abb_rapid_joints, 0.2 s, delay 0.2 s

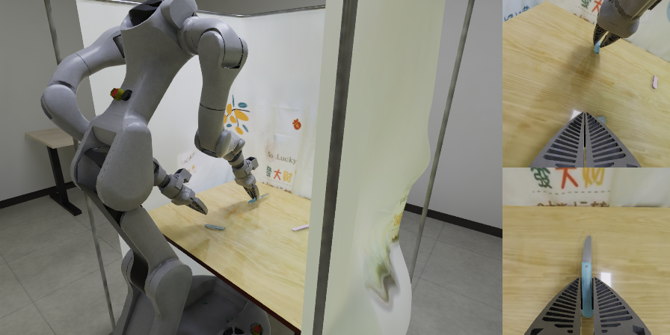R joints -53 15 -24 -78 18 -44 -39, 461 35 41, 49 0 -87, -1 -100 -1, 18. L joints 116 2 18 -112 -16 2 9, 153 61 77, 65 -17 -74, 15 -93 34, 0. Camera -609 -835 702, 72 60 -34, 64 -77 0
T_ROB_R: MoveAbsJ [-53.3,15.1,-24.4,-77.7,18.2,-43.6,-38.5], vmax, fine, tool0;
T_ROB_R: g_MoveTo 17.8;
T_ROB_L: MoveAbsJ [116.2,2.3,18.1,-111.8,-16.0,1.5,9.1], vmax, fine, tool0;
T_ROB_L: g_MoveTo 0.0;

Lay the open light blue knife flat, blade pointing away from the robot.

T_ROB_R: MoveAbsJ [-45.8,14.9,-26.2,-64.9,21.9,-36.5,-38.1], vmax, fine, tool0;
T_ROB_R: g_MoveTo 0.0;
